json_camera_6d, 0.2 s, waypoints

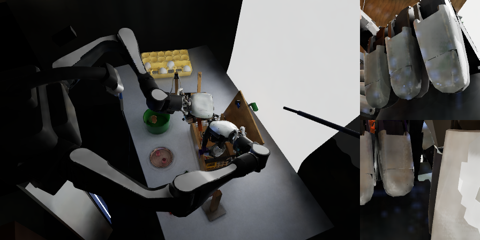R 95 108 999, -81 46 35, 19 78 -59, 20, tips 34 95 68, 35 48 74, 22 72 5, 35 72 -11, 51 70 -24. L 78 -1 1070, 13 79 60, 99 -14 -3, 15, tips 38 -92 70, 37 -50 71, 19 -71 12, 34 -70 -2, 41 -78 -26. Camera 1023, 0 -60 -80
{"right": {"position": [0.095, 0.108, 0.999], "rotation": [0.548, 0.417, 0.725, 0.188, 0.783, -0.593], "gripper": 0.020, "thumb": [0.034, 0.095, 0.068], "index": [0.035, 0.048, 0.074], "middle": [0.022, 0.072, 0.005], "ring": [0.035, 0.072, -0.011], "little": [0.051, 0.070, -0.024]}, "left": {"position": [0.078, -0.001, 1.070], "rotation": [-0.063, -0.596, 0.801, 0.990, -0.139, -0.026], "gripper": 0.015, "thumb": [0.038, -0.092, 0.070], "index": [0.037, -0.050, 0.071], "middle": [0.019, -0.071, 0.012], "ring": [0.034, -0.070, -0.002], "little": [0.041, -0.078, -0.026]}}

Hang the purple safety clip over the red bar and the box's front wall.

{"right": {"position": [0.097, 0.103, 1.002], "rotation": [0.554, 0.412, 0.724, 0.186, 0.786, -0.590], "gripper": 0.004, "thumb": [0.034, 0.095, 0.068], "index": [0.035, 0.048, 0.074], "middle": [0.022, 0.072, 0.005], "ring": [0.035, 0.072, -0.011], "little": [0.051, 0.070, -0.024]}, "left": {"position": [0.077, -0.001, 1.071], "rotation": [-0.067, -0.603, 0.795, 0.989, -0.144, -0.025], "gripper": 0.000, "thumb": [0.038, -0.092, 0.070], "index": [0.037, -0.049, 0.071], "middle": [0.019, -0.071, 0.012], "ring": [0.034, -0.070, -0.002], "little": [0.041, -0.078, -0.026]}}
